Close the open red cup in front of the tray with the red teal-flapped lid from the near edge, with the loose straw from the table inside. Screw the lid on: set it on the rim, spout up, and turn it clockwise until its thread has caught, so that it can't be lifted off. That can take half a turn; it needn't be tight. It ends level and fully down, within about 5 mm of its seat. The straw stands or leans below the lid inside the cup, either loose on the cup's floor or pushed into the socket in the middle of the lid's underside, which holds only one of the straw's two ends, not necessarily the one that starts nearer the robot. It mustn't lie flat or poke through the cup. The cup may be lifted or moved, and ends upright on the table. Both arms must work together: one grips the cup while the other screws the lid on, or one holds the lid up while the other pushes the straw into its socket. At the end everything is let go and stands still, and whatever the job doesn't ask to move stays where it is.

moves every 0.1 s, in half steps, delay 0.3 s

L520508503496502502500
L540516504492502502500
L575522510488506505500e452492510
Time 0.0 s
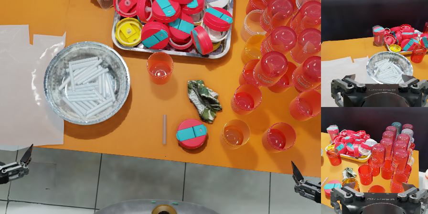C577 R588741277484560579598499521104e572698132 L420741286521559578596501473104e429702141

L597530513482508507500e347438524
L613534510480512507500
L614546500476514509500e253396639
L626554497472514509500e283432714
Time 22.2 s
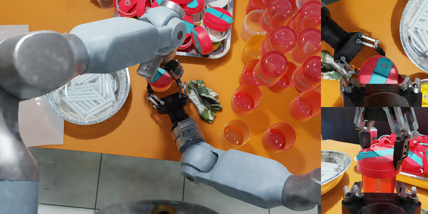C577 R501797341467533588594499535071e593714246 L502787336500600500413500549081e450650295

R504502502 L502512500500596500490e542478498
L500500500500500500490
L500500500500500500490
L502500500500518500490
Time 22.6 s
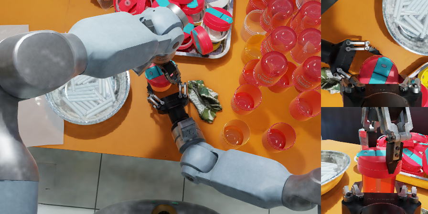C577 R501797341468533589594499534072e593714246 L503787336501600501436500577082e450649295

L502500500500508500490
hold
L502498500
L502494500
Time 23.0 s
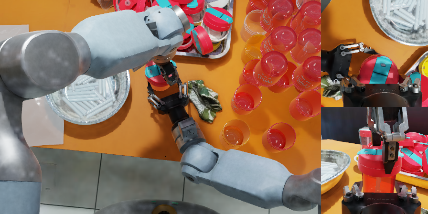C577 R501797341468534588594499535071e593714246 L503787337501600501443500582082e452648295

L502492500
L500500500
L500500500
hold
hold
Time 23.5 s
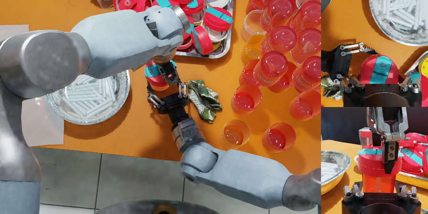C577 R501797341467533589594500535071e593714246 L503787337501600501443500582082e452648295

hold
L500502500500500500517
L500504500500500500517
R500500500500500500514 L500502500500500500520
R500500500500500500513 L500500502500500500510
R500500500500500500530 L500488502500500500505
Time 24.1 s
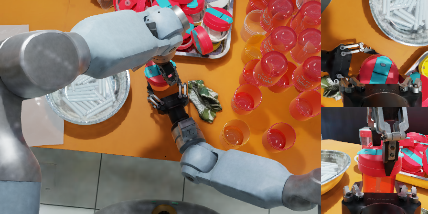C577 R501797341467534588594499535071e593714246 L503787336501600501443500582089e452648295

R500500498500500500523 L498476504e506474500
R505496486500500500514 L496448502e500450496
R511494471 L494430500
R521490443 L479422489
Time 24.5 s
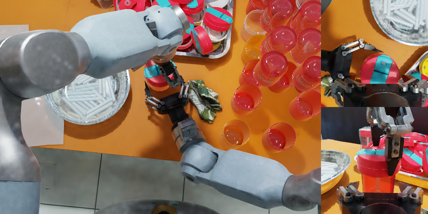C577 R501797341468534588594499535094e593714246 L503785336502600500443501582103e452646295

R526486421 L467424478
R528470412e557490447 L452436464
R522454415e561486445 L448446457e461424478
R517458437 L458464464e481438481
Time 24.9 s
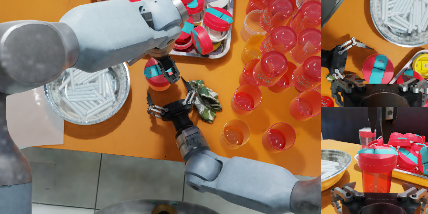C577 R505795334468533589594498534103e598713243 L501772335502600501443500582103e449634293

R506468458 L467476478
R501482480 L481492489
R499494490 L492498496
hold
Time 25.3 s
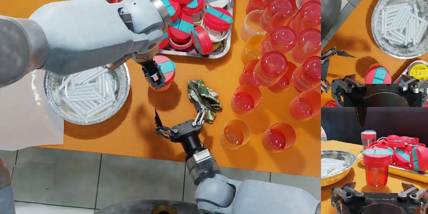C577 R510789320468534589594499534103e608710235 L493762329502600501443501582103e442622290

hold
hold
hold
hold
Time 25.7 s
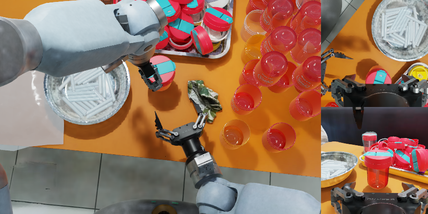C577 R510787318468534588594500535103e609710234 L491761328502600500443501582103e441620289

hold
hold
hold
hold
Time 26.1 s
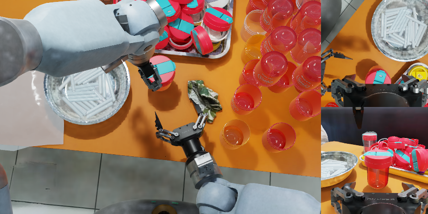C577 R510787318468534588594499535103e609710234 L491761328502600501443500582103e441620289

hold
hold
hold
hold
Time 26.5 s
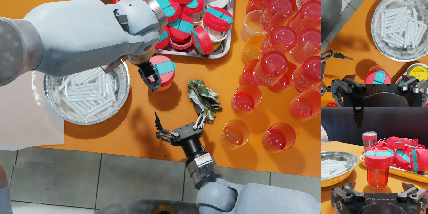C577 R510787318468534588594499535103e609710234 L491761328502600501443500582103e441620289

hold
hold
hold
hold
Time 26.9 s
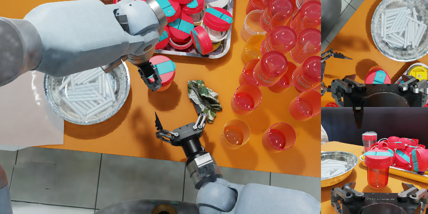C577 R510787318468534588594499535103e609710234 L491761328502600501443500582103e441620289

done
